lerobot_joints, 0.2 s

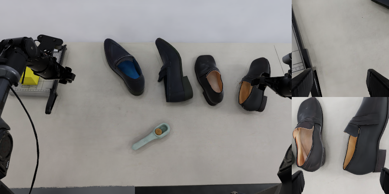R joints -32 100 -78 30 57 -34, 375 -452 192, 49 17 -85, -16 -95 -28, 98. L joints 0 106 -91 -10 61 23, 433 254 185, 29 -14 -95, -36 -93 3, 67. Camera -11 3 859, 47 -5 -88, -4 -100 4
{"right_j1.pos": -32.2, "right_j2.pos": 99.5, "right_j3.pos": -77.6, "right_j4.pos": 30.0, "right_j5.pos": 56.9, "right_j6.pos": -33.9, "right_grip.pos": 98, "left_j1.pos": 0.1, "left_j2.pos": 106.1, "left_j3.pos": -90.5, "left_j4.pos": -9.7, "left_j5.pos": 61.3, "left_j6.pos": 23.5, "left_grip.pos": 67}

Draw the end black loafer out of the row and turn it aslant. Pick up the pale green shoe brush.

{"right_j1.pos": -35.7, "right_j2.pos": 108.8, "right_j3.pos": -85.3, "right_j4.pos": 33.6, "right_j5.pos": 61.2, "right_j6.pos": -38.4, "right_grip.pos": 95, "left_j1.pos": -4.3, "left_j2.pos": 104.1, "left_j3.pos": -89.2, "left_j4.pos": -10.8, "left_j5.pos": 62.7, "left_j6.pos": 22.4, "left_grip.pos": 66}
